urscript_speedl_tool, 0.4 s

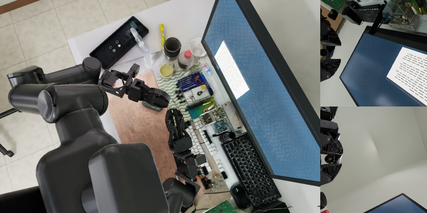R 48 906 176, -24 -30 92, 87 35 34, 16. L 25 928 225, 94 4 -35, 20 -88 43, 25. Camera 1199, 0 98 21, 100 0 0

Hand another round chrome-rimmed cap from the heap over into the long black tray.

speedl(in_tool([-0.001, -0.001, 0.003, 0.00, 0.00, 0.00]), a=5) # right
rq_move(255) # right
speedl(in_tool([0.001, 0.000, 0.000, 0.00, 0.00, 0.00]), a=5) # left
rq_move(192) # left
